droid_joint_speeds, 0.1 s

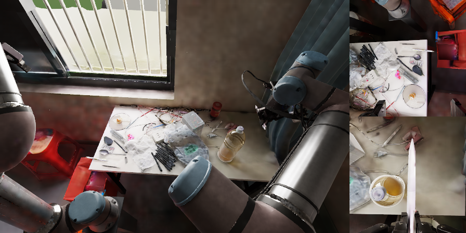R joints 47 -110 98 -78 -90 139, 338 -434 401, 0 0 -100, -1 -100 0, 11. L joints 120 -78 41 -46 -108 32, 383 580 568, 5 -34 -94, 1 94 -34, 88. Camera -103 -30 938, 64 0 -77, 4 -100 3

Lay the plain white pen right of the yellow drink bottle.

[-0.08, 0.06, 0.21, -0.26, 0.00, -0.08, 1.00, 0.00, 0.00, 0.00, 0.00, 0.00, 0.00, 0.00]
